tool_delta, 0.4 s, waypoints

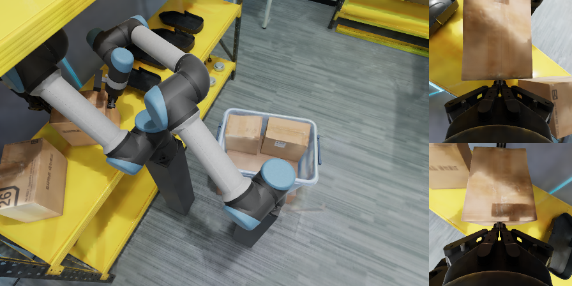R -456 881 699, -47 88 -2, -13 -4 99, 1. L -707 875 668, 32 94 -14, 13 -19 -97, 1. Camera 1076, 0 87 50, 100 0 0

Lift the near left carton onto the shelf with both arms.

R491498496500501499499 L489500501499502500499
